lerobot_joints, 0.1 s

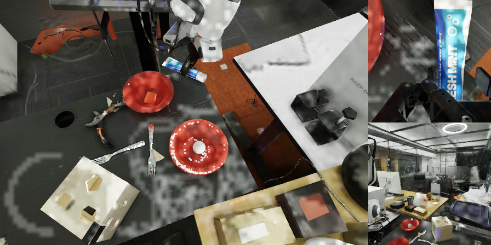R joints 32 52 1 -130 -34 163 4, 298 214 27, -16 -28 -95, -88 48 1, 59. Camera 834 207 624, -45 0 -89, -2 100 0
{"j1.pos": 32.1, "j2.pos": 52.0, "j3.pos": 0.9, "j4.pos": -129.9, "j5.pos": -33.8, "j6.pos": 162.7, "j7.pos": 3.8, "grip.pos": 68}

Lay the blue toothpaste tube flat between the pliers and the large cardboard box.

{"j1.pos": 32.5, "j2.pos": 54.0, "j3.pos": 0.6, "j4.pos": -128.1, "j5.pos": -33.9, "j6.pos": 163.4, "j7.pos": 4.3, "grip.pos": 67}
